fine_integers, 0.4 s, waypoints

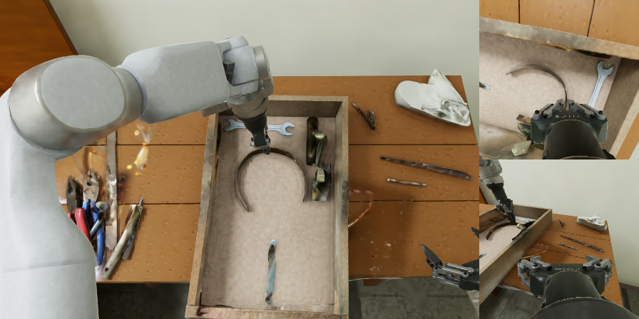R 307 -336 119, 79 23 -57, 28 -96 0, 102. L 530 -9 21, -8 -23 -97, 99 12 -11, 11. Camera 111 55 943, 40 0 -92, -1 -100 0
30691,-33603,11869,-26475,-3861,-13834,10180,52981,-853,2148,19967,22800,-3462,1073

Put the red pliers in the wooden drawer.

30691,-33603,11869,-26475,-3861,-13834,10180,52235,2145,9676,18542,24080,-3506,5014
